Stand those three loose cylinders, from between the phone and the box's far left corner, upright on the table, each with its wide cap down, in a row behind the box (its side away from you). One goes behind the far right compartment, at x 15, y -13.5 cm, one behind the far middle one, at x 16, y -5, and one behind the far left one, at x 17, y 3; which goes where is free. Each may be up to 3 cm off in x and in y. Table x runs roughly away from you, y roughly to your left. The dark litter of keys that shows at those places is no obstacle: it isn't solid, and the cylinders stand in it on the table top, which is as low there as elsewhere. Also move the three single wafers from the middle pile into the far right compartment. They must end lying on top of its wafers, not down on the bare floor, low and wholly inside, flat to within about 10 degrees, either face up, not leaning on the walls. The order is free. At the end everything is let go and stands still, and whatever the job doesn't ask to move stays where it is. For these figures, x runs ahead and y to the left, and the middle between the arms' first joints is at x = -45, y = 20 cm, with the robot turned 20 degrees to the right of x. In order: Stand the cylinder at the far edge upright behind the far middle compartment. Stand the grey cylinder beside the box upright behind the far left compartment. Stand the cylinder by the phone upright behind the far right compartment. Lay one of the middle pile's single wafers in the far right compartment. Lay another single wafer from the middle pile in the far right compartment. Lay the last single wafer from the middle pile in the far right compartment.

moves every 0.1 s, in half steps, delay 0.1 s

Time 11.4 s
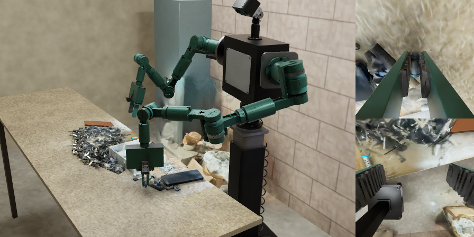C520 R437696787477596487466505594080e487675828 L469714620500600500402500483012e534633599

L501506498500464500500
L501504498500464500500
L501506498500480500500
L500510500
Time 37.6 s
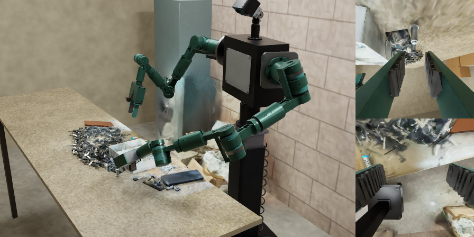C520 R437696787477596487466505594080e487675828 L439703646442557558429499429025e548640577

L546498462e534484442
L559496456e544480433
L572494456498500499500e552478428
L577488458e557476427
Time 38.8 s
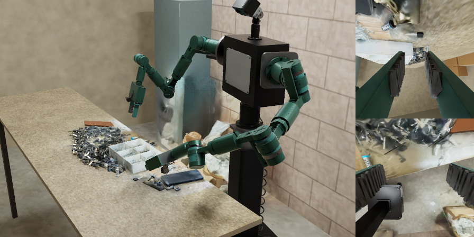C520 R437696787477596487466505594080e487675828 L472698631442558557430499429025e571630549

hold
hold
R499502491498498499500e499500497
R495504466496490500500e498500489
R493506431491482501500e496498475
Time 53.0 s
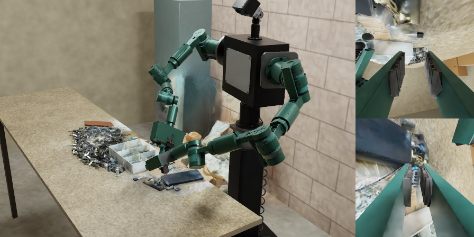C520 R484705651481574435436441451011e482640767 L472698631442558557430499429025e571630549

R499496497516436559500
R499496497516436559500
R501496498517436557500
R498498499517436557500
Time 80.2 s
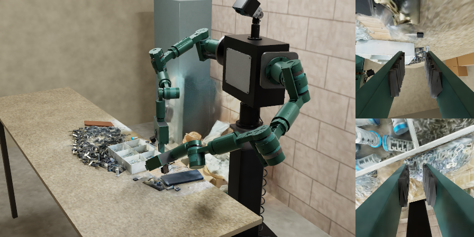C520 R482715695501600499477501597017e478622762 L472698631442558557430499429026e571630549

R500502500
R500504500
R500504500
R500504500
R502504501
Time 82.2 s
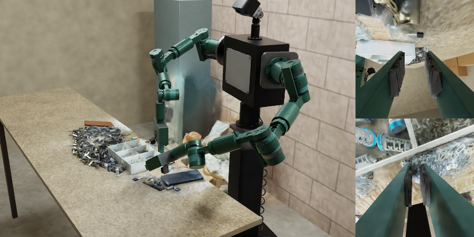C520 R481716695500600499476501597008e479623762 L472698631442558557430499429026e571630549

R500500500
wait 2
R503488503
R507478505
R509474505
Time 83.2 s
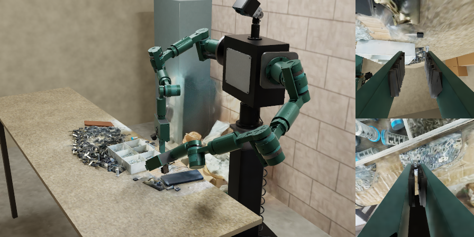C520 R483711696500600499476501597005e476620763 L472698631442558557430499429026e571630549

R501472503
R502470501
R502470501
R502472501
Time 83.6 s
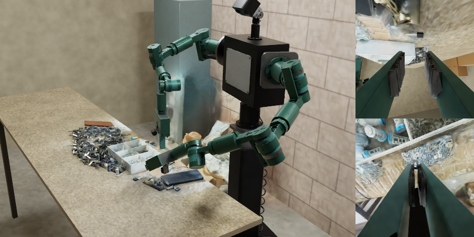C520 R483705696500600499476501597005e475617764 L472698631442558557430499429026e571630549

R502484501
R500494500
hold
hold
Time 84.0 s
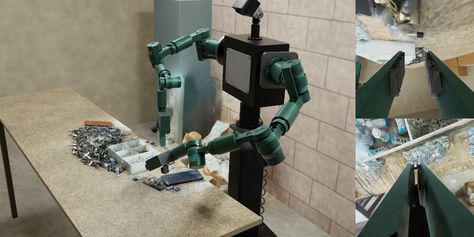C520 R483703696501600499476501597005e474615764 L472698631442558557430499429026e571630549

R494500498e500500500
R476498495497496501500e497500503
R453498493495490502500e491502512
R430498493494488504500e487502517
R410496495492486505500e484502520
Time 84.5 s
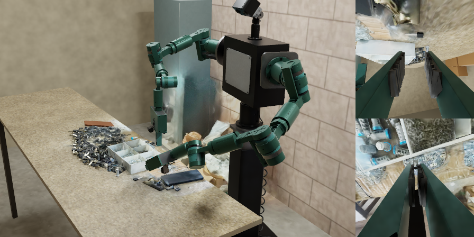C520 R475702695499600497469503595005e473615766 L472698631442558557430499429026e571630549

R397496501492482505500e480502525
R390496510493482508500e480502525
R387496516492482510500e481502527
R390496521495482509500e482502525
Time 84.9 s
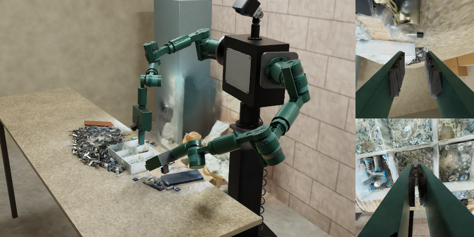C520 R452700696494599490455507589005e469615771 L472698631442558557430499429026e571630549

R401496525497484509500e486502520
R418498527499488508500e487502519
R436500523500492506500e491502514
R463500514499494504500e494502511
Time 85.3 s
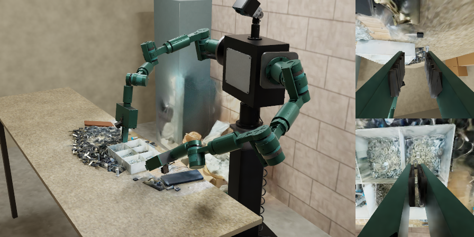C520 R435700701490599488447505584005e467616774 L472698631442558557430499429026e571630549

R487500506e495500507
hold
hold
hold
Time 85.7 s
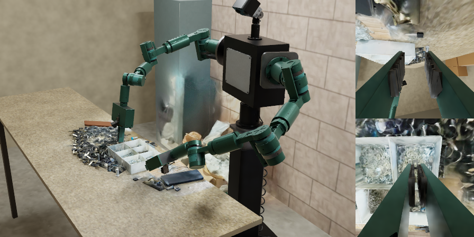C520 R432700702488598487445504584005e466616775 L472698631442558557430499429026e571630549

hold
R499512497
R499522497
R499528497
R499530497500502500500
R499528497
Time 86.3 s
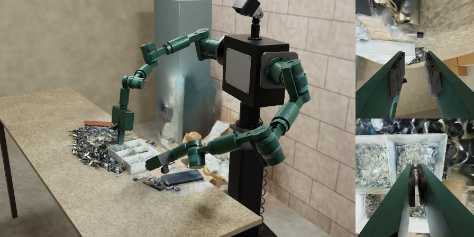C520 R431705702489598487446505584005e468618774 L472698631442558557430499429026e571630549

R501528498
R501528498
R501524498
R502520501
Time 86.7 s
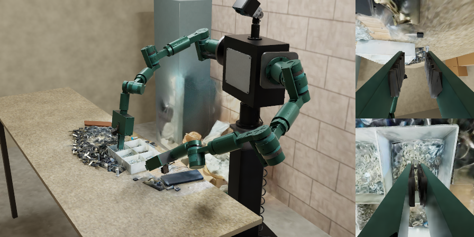C520 R431711701488598487446505584005e470621772 L472698631442558557430499429026e571630549

R502518501
R500514500
R500508500
R500504500500500500511
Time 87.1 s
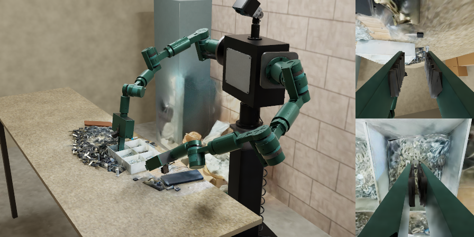C520 R431713701488598487446505584005e470622771 L472698631442558557430499429026e571630549

R500502500500500500511
R500500500500500500506
hold
hold
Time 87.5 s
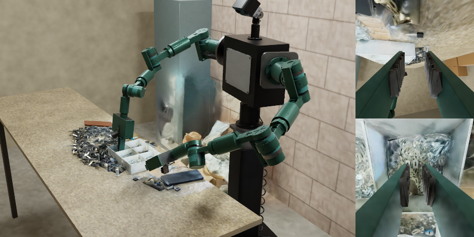C520 R431714701488598487446505584016e470622772 L472698631442558557430499429026e571630549

hold
R501488503
R503476503
R500476504
R501474503
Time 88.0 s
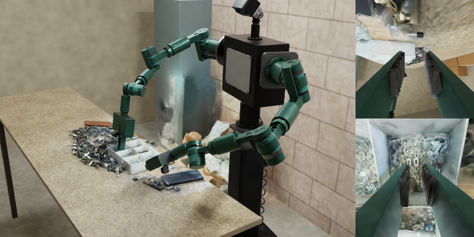C520 R432711702489598487446505584016e469622773 L472698631442558557430499429026e571630549

R503472503
R502472505
R500472504
R500472504
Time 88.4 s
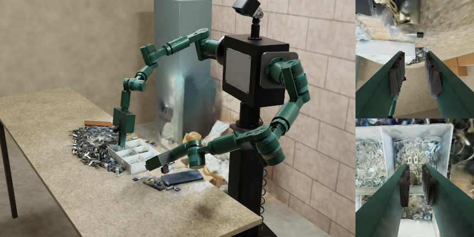C520 R433706702489598487446505584016e467619775 L472698631442558557430499429026e571630549

R501484503
R500494500
hold
hold
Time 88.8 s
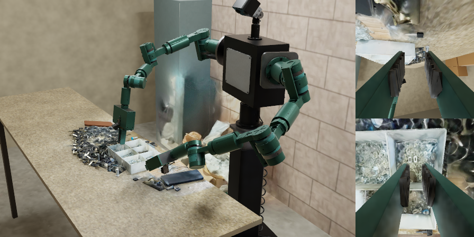C520 R433703703489598487446505584016e466618776 L472698631442558557430499429026e571630549

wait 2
R502500501e500500500
R507500498500504500500e500498500
R513498494499510497500e501498498
R518496492497514497500e501496498
R525498490498516495500e501494498
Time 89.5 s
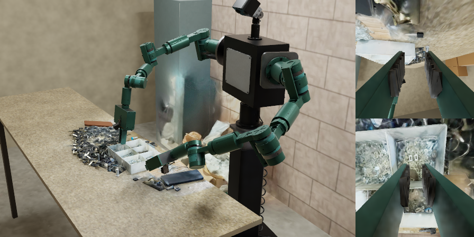C520 R435703702489599487452506588016e466617776 L472698631442558557430499429026e571630549

R531498490498518495500e502494494
R536496490498522495500e501494496
R540496491498526493500e502492494
R544498491500528494500e503490492
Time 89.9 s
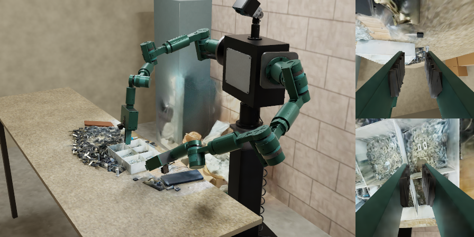C520 R442702700491599487469510594016e466616776 L472698631442558557430499429026e571630549

R548500492500530494500e503490492
R551500495500530494500e501490496
R549500499501532492500e501490498
R551502502501532492500e501490498
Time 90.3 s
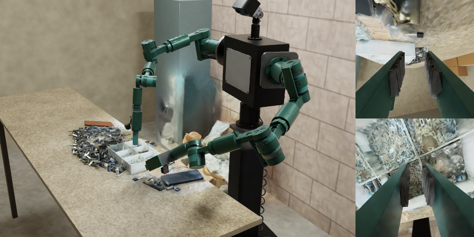C520 R451702699494599488489511599016e466614775 L472698631442558557430499429026e571630549

R551502506503532492500e501490498
R552504510505532493500e501490498
R549504512504532495500e501490498
R548504514504530495500e501488498
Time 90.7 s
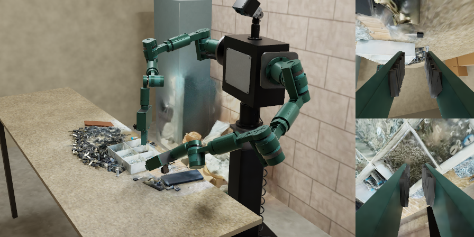C520 R462703700497600492515509598016e467612774 L472698631442558557430499429026e571630549

R543504516504528495500e501490498
R539506516506528496500e501492498
R536506518506526496500e501492496
R532504518505522498500e501492498
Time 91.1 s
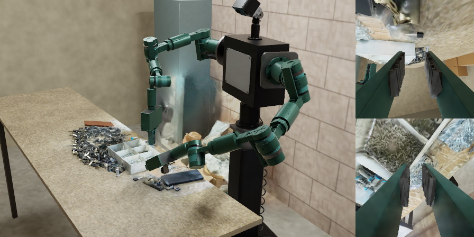C520 R472704704499600497539503592016e467610773 L472698631442558557430499429026e571630549

R526504516504518500500e500492500
R521504512503514499500e501494498
R516502510503510499500e500496500
R508502507503506499500e500498500
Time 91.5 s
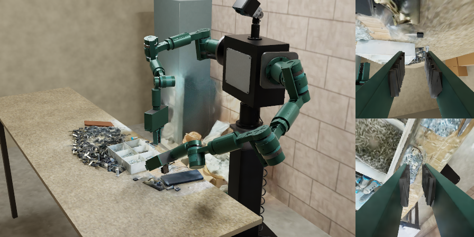C520 R477704706500600499549501587016e467609773 L472698631442558557430499429026e571630549

Re500500500
hold
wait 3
R496510499
R491518495
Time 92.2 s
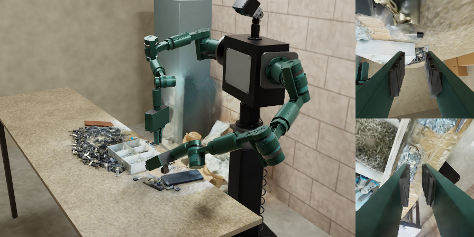C520 R477705707500600500550500587016e467609772 L472698631442558557430499429026e571630549

R491520495
R493520495
R493518495
R495516496
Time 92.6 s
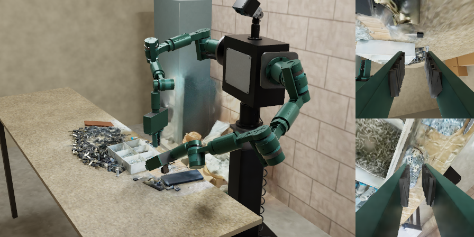C520 R475709706500600500550500587016e468611771 L472698631442558557430499429026e571630549

R495514496
R495512496
R497510497
R496510499
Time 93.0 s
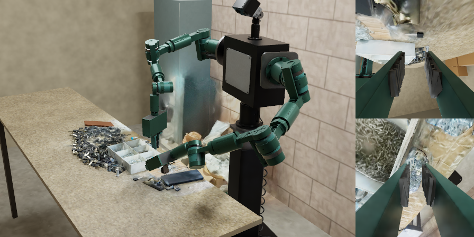C520 R474711705500600500550500587016e469613771 L472698631442558557430499429026e571630549

R496510499
R497508497
R499508497
R497506497
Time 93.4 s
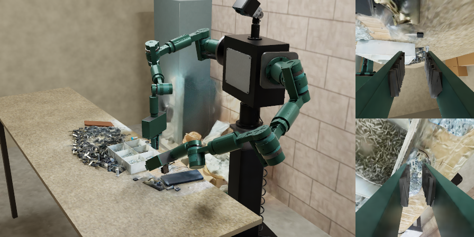C520 R474713705501600500550500587016e470614770 L472698631442558557430499429026e571630549

R496506499
R498506499
R498506499
R498504499
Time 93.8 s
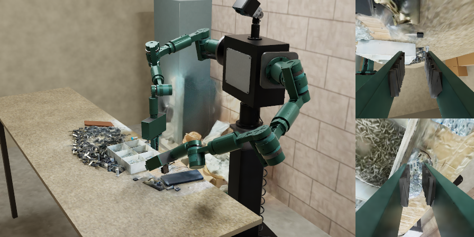C520 R473714704501600500550500587016e470615770 L472698631442558557430499429026e571630549

R500504500
R501506498
R498506499
R500504500
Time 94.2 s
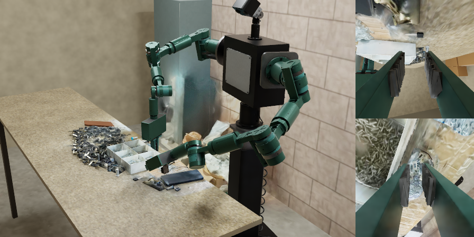C520 R473715704501600500550500587016e470616770 L472698631442558557430499429026e571630549

R500504500
R500506500
R500506500
R498506499
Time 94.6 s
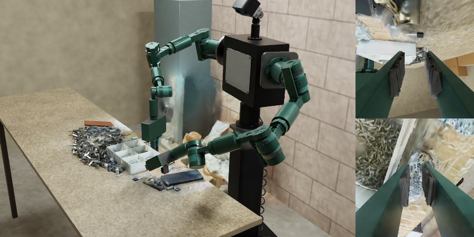C520 R473716704500600500550500587016e470616770 L472698631442558557430499429026e571630549

hold
hold
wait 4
R500502500
R500502500500500500491
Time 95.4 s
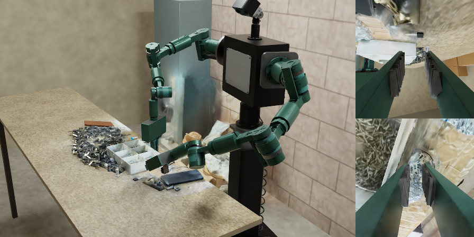C520 R473717704500600500550500587016e471617769 L472698631442558557430499429026e571630549

R500500500500500500491
hold
hold
hold
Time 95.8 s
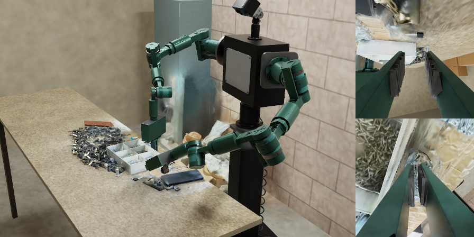C520 R473717704500600500550500587006e470616769 L472698631442558557430499429026e571630549

hold
R506490502
R509478505
R509474505
R503482503
R503480503
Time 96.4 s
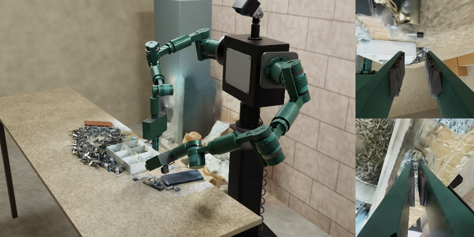C520 R474714705500600500549500587005e469615770 L472698631442558557430499429026e571630549

R503474503
R501472503
R501472503
R504470501
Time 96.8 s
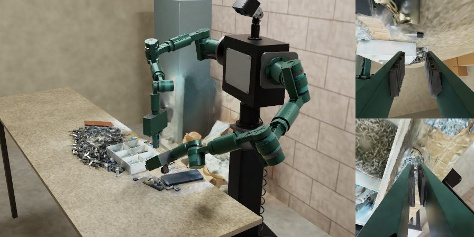C520 R475708706500600500549500587005e468611771 L472698631442558557430499429026e571630549

R504470501
R501472503
R499484502
R500496500
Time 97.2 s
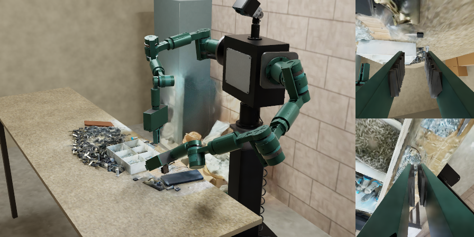C520 R475703706500600500549500587005e468608772 L472698631442558557430499429026e571630549

hold
hold
R500498500e499500502
R494498498500496500500e499500502
R488500493497490501500e499500502
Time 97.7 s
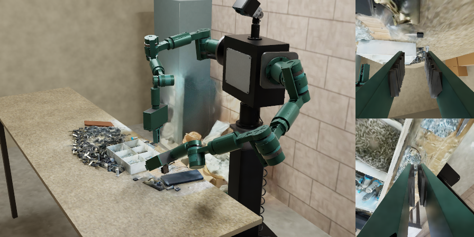C520 R475703706500600500549500587005e467608772 L472698631442558557430499429026e571630549

R480500491496486500500e499502504
R474498488495482502500e499504504
R469498486495480502500e499504502
R465498485497476503500e499504502
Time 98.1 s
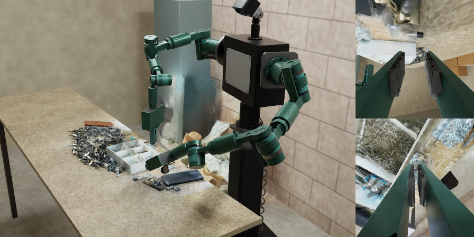C520 R470702703499600496536504593005e467608773 L472698631442558557430499429026e571630549

R460498487496474505500e499506502
R455498488494472504500e496506505
R451498488494470504500e498506506
R448498491496470505500e499506504
